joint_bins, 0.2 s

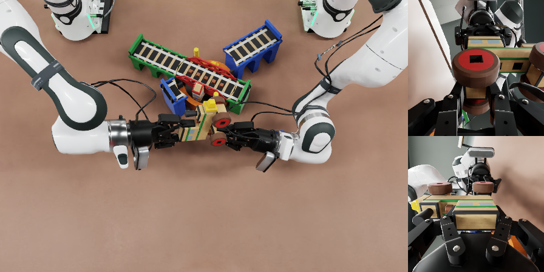R joints -11 42 44 -99 64 130 -47, 559 -31 249, -17 94 -29, 27 -24 -93, 64. L joints 3 55 -27 -97 -89 101 76, 547 56 205, -14 -96 22, -26 25 93, 32. Camera 859 22 1059, -33 -1 -94, 0 100 -1

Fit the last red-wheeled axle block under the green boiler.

128 128 128 128 128 128 128 70 127 128 128 129 128 128 127 0
